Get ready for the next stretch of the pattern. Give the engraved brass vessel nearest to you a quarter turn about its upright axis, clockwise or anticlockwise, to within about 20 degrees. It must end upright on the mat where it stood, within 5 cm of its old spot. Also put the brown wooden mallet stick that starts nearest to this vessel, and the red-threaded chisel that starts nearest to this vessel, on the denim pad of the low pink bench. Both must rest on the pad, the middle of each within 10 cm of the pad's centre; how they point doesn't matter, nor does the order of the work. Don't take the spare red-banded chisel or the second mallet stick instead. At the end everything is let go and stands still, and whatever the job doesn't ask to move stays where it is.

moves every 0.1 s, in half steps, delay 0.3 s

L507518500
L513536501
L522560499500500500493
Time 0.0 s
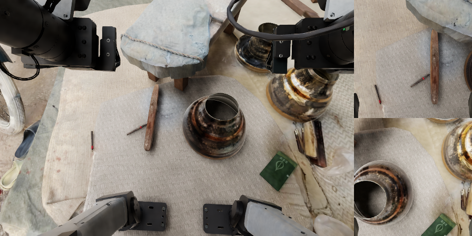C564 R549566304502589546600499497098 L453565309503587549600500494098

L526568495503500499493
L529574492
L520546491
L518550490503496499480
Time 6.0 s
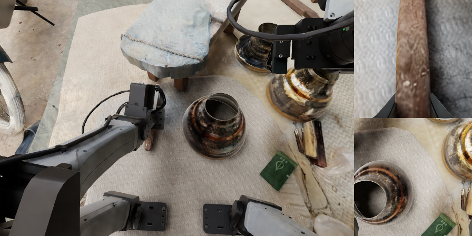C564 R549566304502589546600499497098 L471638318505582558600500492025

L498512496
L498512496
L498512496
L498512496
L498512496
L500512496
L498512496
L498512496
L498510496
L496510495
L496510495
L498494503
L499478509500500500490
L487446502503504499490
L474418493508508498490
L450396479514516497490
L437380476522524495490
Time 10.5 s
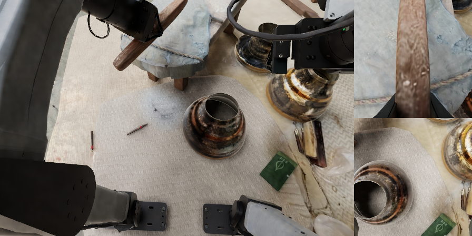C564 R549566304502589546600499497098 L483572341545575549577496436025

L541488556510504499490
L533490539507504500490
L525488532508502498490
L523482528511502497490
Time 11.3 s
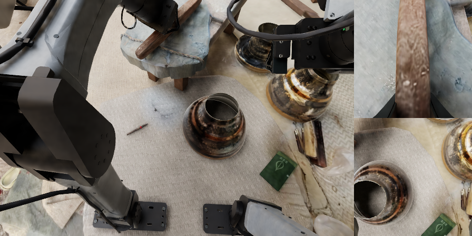C564 R549566304502589546600499497098 L491579354545575548575497434025

L516484512508504498490
L516488512508504498490
L517492510507504497490
L516494505
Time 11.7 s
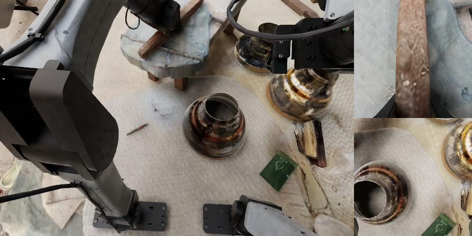C564 R549566304502589546600499497098 L493581356546575548574497433025

L514496499
L514494497
L514494497
L514494497
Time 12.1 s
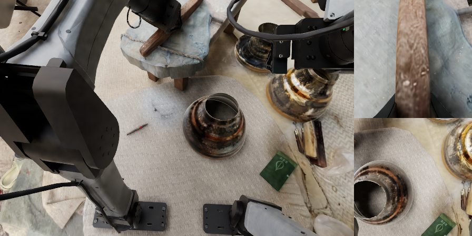C564 R549566304502589546600499497098 L493581358546574550574498433025

L514494497
L514494497
L513494498
L513494498
L511494497
L508494498
L508494498
L508494498
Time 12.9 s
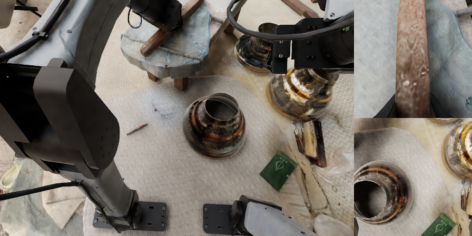C564 R549566304502589546600499497098 L494581358546573550574499433025

L508494498
L508494498
L508494498
L508494498
L508494498
L506494499
L500494500
L499496502
L497496501
L496496502
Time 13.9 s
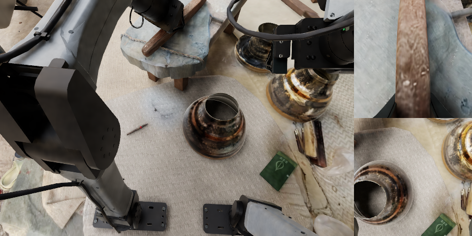C564 R549566304502589546600499497098 L495581358547573549573498432025

L496496502
L496496502
L494496501
L494496501
L494496501
L496496502500498500524
L496496502500500500524
L494496501500498500520
L493496503
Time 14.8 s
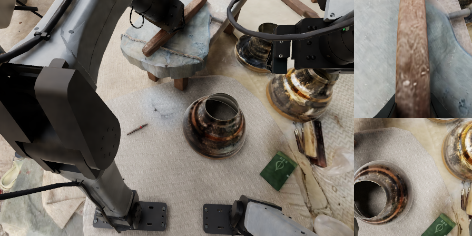C564 R549566304502589546600499497098 L495581358548573549573498432026

L493498503
L493498503
L492478502503498502500
L490460501506498501500
L475428487507500500500
L461408472506500501500
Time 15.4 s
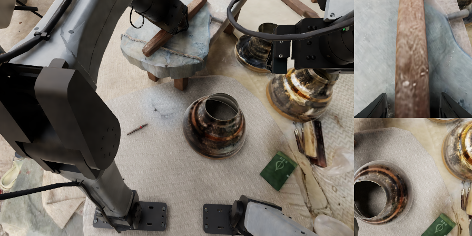C564 R549566304502589546600499497098 L495581357548573549573498431047

L451418458508504502500
L436438451511504505500
L428456437509506505500
L445462445511506505500
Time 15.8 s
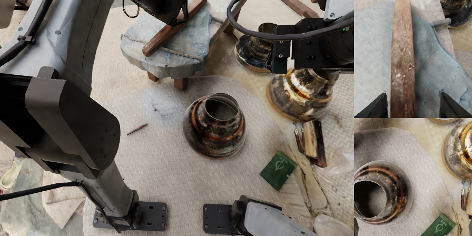C564 R549566304502589546600499497098 L495571353549573548572497430047

L448470440511508505500
L446484432506510506500
L435490423503510507500
L449488441507508504500
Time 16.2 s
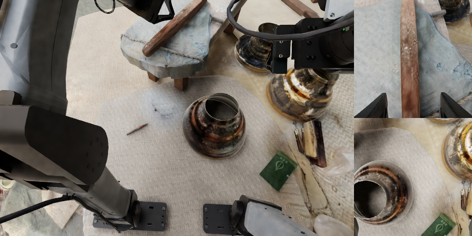C564 R549566304502589546600499497098 L486565346550572549571499429047

L452494440509512505494
L450508432505514508494
L441518424504514509500
L456508442506512509500
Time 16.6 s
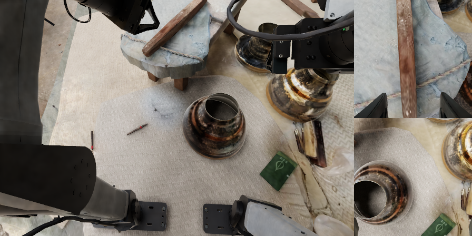C564 R549566304502589546600499497098 L478564337551572547568500427046

L462520446506514509500
L461538445504516509500
L453554439499516509500
L464536452502514508500
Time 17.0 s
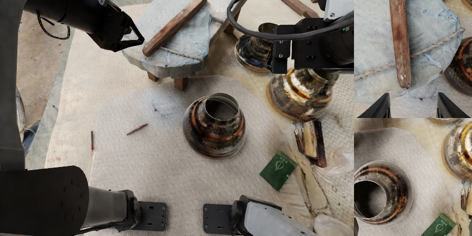C564 R549566304502589546600499497098 L471567328551574544565501424042

L471540456504514509494
L472552454502512508494
L465566453499512509500
L471548466502510508500
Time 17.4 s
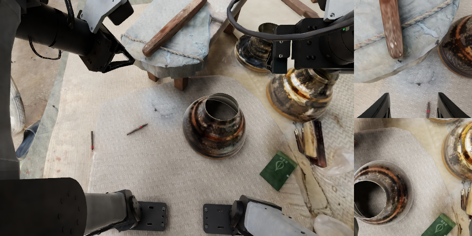C564 R549566304502589546600499497098 L465575321552576539560500420041

L473550467503510507500
L473556464502508508500
L470570458500508507500
L474552465500506507500
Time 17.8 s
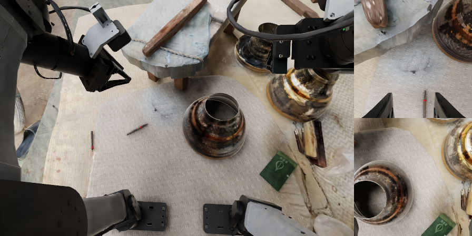C564 R549566304502589546600499497098 L462584316552578534556499418037

L474552465500506507500
L471560463502506508500
L468574457499506509500
L474556463500506507500
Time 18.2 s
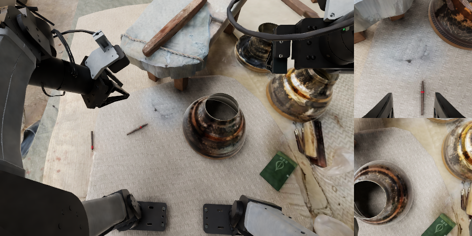C564 R549566304502589546600499497098 L459595311552580531553498416037

L475550464500506507500
L473550467500506507500
L474552465499504506500
L478546468498504508500
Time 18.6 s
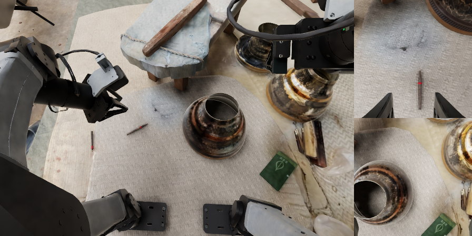C564 R549566304502589546600499497098 L456605307552580529552497414037

L480542471498504508500
L482534475497504505500
L484530476497502505500
L486528477
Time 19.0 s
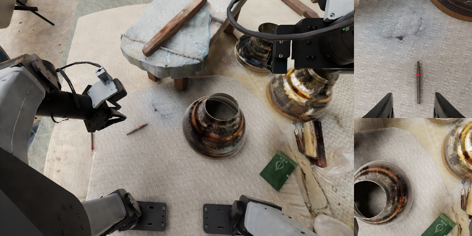C564 R549566304502589546600499497098 L453611304552580528550498414037

L486530477495500504500
L486530477495500504500
L486530477495500504500
L486530477493500503500
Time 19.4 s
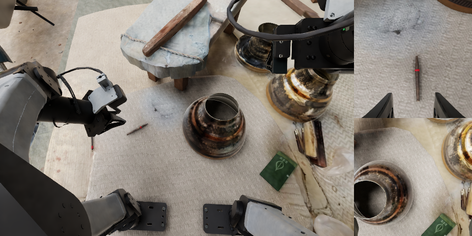C564 R549566304502589546600499497098 L452614302552581528549499413037

L486524480493500503500
L487520483
L489516484
L491516485
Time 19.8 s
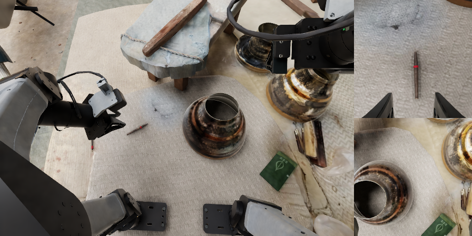C564 R549566304502589546600499497098 L452616301552581528549499413037

L491514485
L491514485
L491514485
L491514485
L491514485
L492514486
L496510491
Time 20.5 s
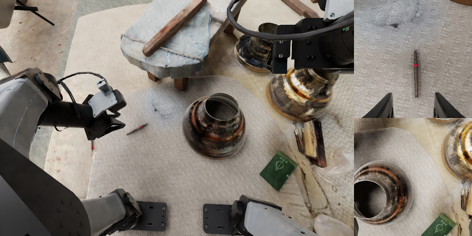C564 R549566304502589546600499497098 L451617301551581528549499413037

L499504494
L499502497
hold
hold
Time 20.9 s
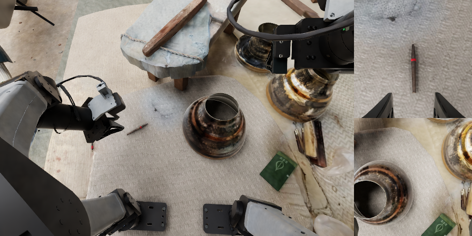C564 R549566304502589546600499497098 L450618300551582526549498413037

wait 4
L506516501
L513528506
L524548510
L532554513
L531540507496496495500
L529534506496494495500
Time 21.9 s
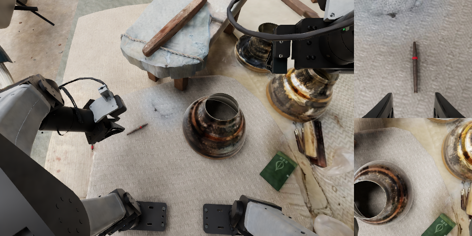C564 R549566304502589546600499497098 L450622300549582528549500413037

L524530510498496496500
L527530510496498495500
L525526508495498497500
L522516506495496497500
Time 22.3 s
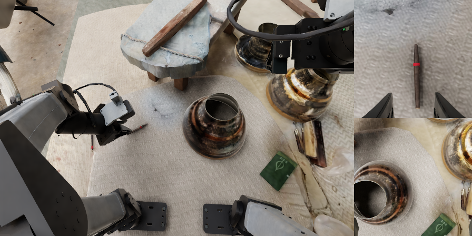C564 R549566304502589546600499497098 L453630302549583528549501413037

L518512504495496497500
L516512505
L515516507
L515516507
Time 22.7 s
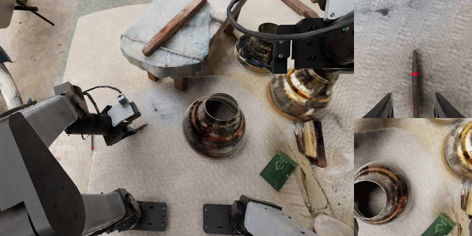C564 R549566304502589546600499497098 L456634303549582528550500413037

L516516505
L514510504
L512504503
L510500504
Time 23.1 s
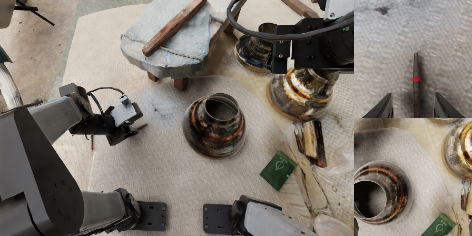C564 R549566304502589546600499497098 L457637304549582528550499414037

L508500502
L508500502
L508500502
L508500502
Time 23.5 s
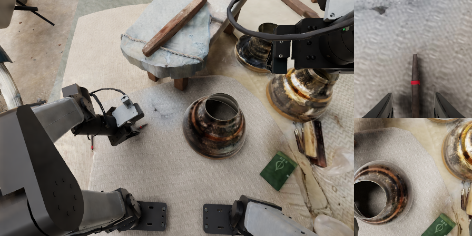C564 R549566304502589546600499497098 L457638304549583527551498414037

L508500502
L506500501
L503500502
hold
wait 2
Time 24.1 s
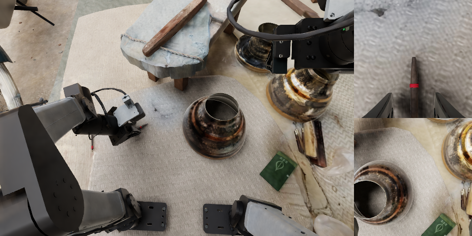C564 R549566304502589546600499497098 L458638304550583527551498414037

L502506501
L502510501
L501514498
L501514498
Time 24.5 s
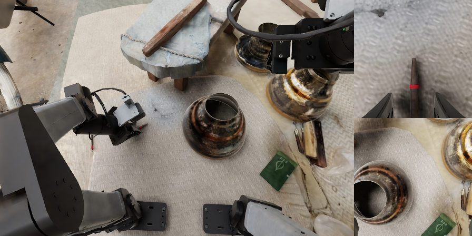C564 R549566304502589546600499497098 L458638304550583527551498414037

L501512498
L500512496500500500464
L501512494498500499464
L504512486494500499487
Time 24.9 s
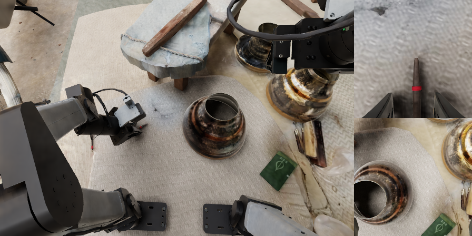C564 R549566304502589546600499497098 L458639305549582528551499414037

L504510486494500499494
L504510486494500499494
L504510486494500499494
L504510486494500499494
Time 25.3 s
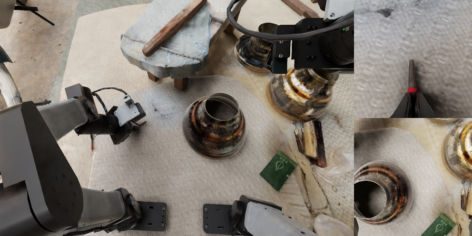C564 R549566304502589546600499497098 L458639306549582530551501414007

L504510486494500499494
L504510486494500499494
L503510488
L502510489
L502510489
L502510489
L502510489
L502510489
L502510489
L502510489
L502510489
L502510489
L499494497498500499494
L495478504500500500494
L483440516502500501494
L468404532508500502494
L455364562524498503494
L452342571535496500494
L458330568538494495494
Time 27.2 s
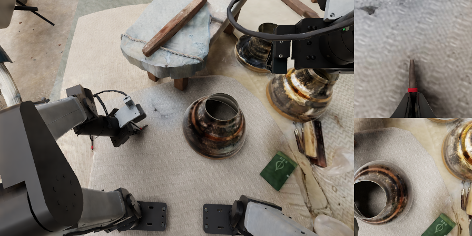C564 R549566304502589546600499497098 L459637302552582522551492414007

L473372556535498496494
L478370552536496494494
L482358552533496492494
L478332566536494491494
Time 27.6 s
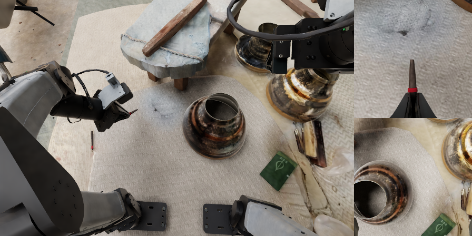C564 R549566304502589546600499497098 L454619309553581528553494416007

L483368558532496494495
L491380560526494492495
L498378564519494488495
L511362589519494488494
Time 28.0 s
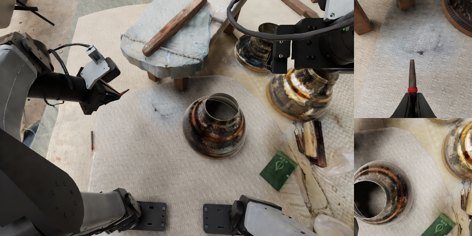C564 R549566304502589546600499497098 L452601315554576536555501416007

L526362600519494488495
L541390593515494488495
L546414582510494487495
L548428571506494487495
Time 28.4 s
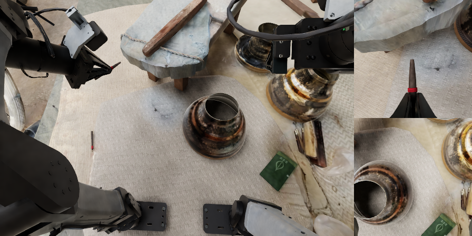C564 R549566304502589546600499497098 L450586326555572542557504418007

L532440550506494490494
L534450551507494493495
L541452560508496495495
L551454574507496497495
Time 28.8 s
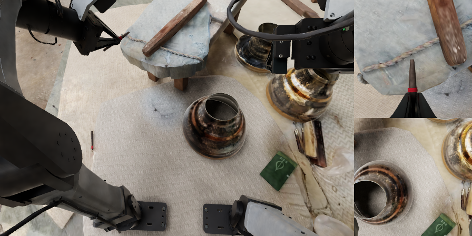C564 R549566304502589546600499497098 L457577339557570543558503419007

L537462555507496497495
L533470553507494500494
L537472558507494500494
L553474567507496500494
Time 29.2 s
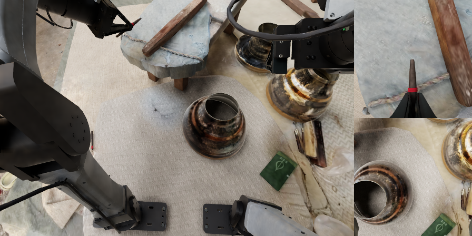C564 R549566304502589546600499497098 L465575348559569542558500419007

L540476550507496500494
L535482550507496500494
L535480550509494501494
L540482553510496499494
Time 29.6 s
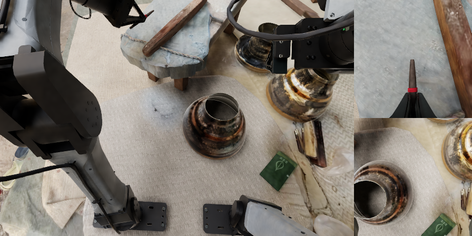C564 R549566304502589546600499497098 L472576357559569541559498419007

L533484539507498500494
L522482532510496499494
L516478531512496500494
L518480525510498499494
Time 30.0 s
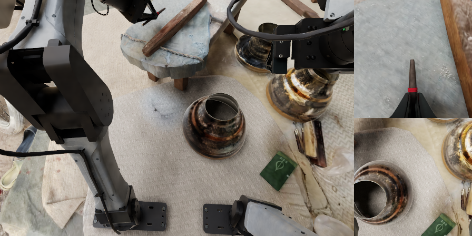C564 R549566304502589546600499497098 L478579363559570541559498420007

L517484522507498500494
L512482522510498499494
L509476520512498500494
L509480515512500500494
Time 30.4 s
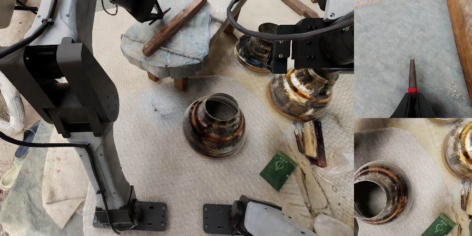C564 R549566304502589546600499497098 L482582367558570541560497420007

L511486513509500501494
L509492512507500500494
L506492509
L503490507
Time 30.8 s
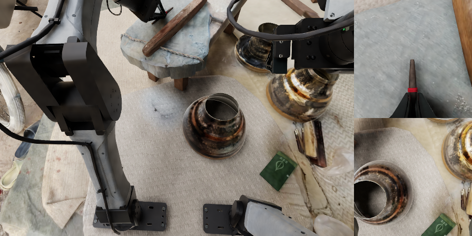C564 R549566304502589546600499497098 L484582369558569543561498421007

L502492504
L502492504
L502490504
L502492504
